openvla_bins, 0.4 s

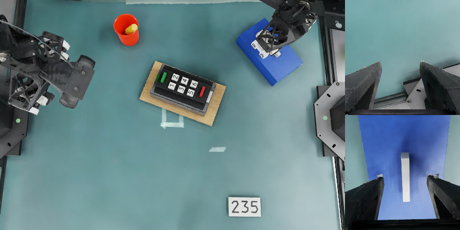R 253 -174 759, -1 19 98, 81 -57 12, 45. L -250 -63 646, 1 21 98, -36 91 -19, 39. Camera 769, -1 -21 -98

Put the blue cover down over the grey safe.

127 127 128 128 128 128 175 128 128 128 128 128 128 155
